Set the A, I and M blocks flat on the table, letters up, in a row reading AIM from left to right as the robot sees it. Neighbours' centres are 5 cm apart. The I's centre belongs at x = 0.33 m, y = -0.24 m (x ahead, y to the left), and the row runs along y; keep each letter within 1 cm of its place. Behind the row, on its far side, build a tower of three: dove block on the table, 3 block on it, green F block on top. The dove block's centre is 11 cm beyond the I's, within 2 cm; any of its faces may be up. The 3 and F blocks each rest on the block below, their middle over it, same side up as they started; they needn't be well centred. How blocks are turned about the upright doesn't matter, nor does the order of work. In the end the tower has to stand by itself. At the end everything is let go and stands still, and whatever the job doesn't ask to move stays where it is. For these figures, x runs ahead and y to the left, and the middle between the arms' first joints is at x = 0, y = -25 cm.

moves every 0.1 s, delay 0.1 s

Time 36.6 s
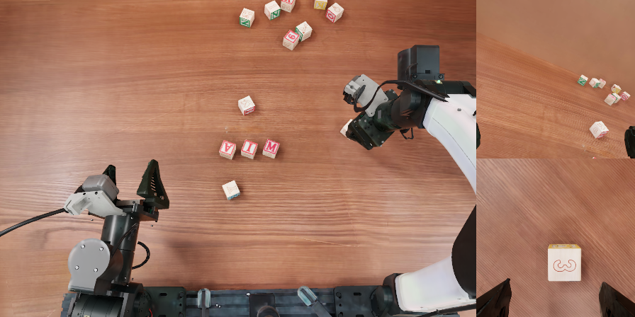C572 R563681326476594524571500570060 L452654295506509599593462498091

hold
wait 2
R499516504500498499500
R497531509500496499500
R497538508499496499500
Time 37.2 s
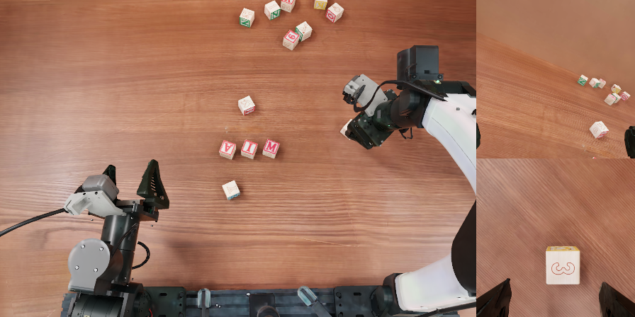C572 R563683327476594525571500570060 L452654295506509599593462498091

R497535504498497500500
R496519503
R496508502
R497501501501499500495
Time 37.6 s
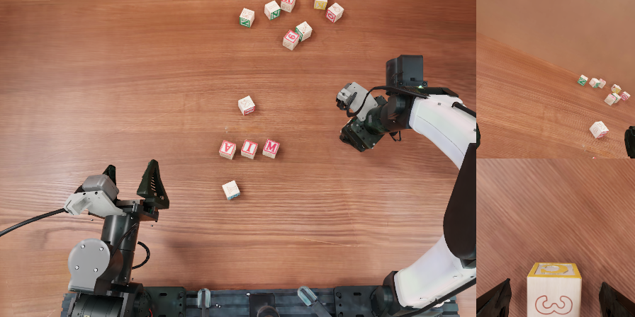C572 R563694328476594522570501572060 L452654295506509599593462498091

R497500502502499500495
R496500501501499500492
R497500501501499500492
R497500501501499500492
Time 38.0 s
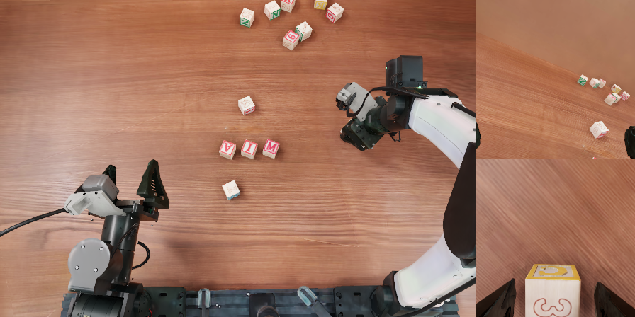C572 R563694329476594523570501572052 L452654295506509599593462498091

R498500501501499500492
R499500500500499500492
R499500500500500500492
R499500500500500500492
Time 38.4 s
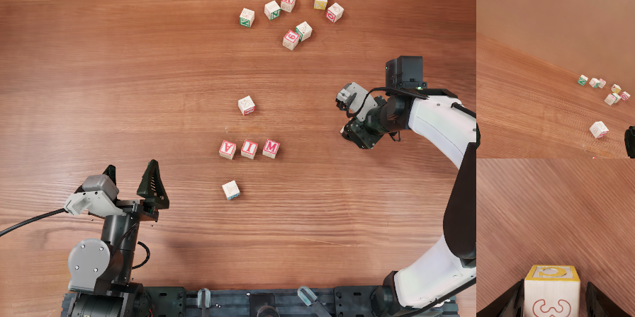C572 R563694329475594523569500572040 L452654295506509599593462498091

R499501500500500500492
R498479503503500500492
R498458505506500500492
R479442511507500500492
